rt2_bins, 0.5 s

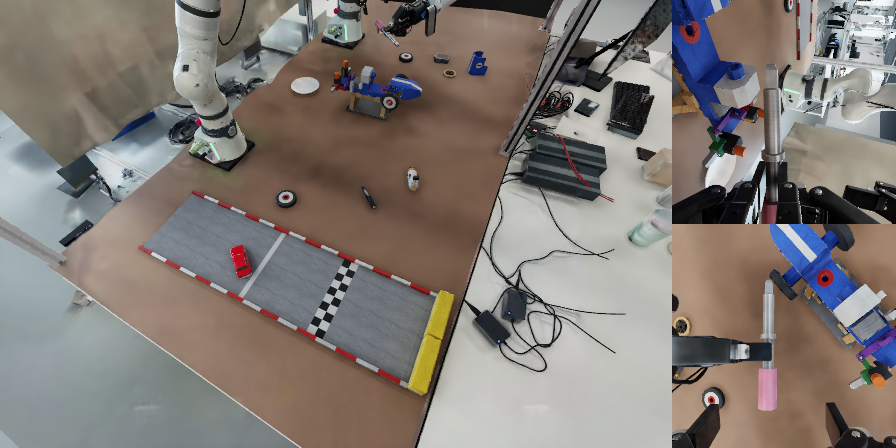R 316 131 351, 18 18 -97, -54 -80 -25, 88. L 369 142 277, -55 -78 -30, -3 -35 94, 14. Camera 846 -1128 869, -28 48 -83, 87 49 -2

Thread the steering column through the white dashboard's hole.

0 128 128 128 128 128 128 1 124 120 136 123 132 129 254
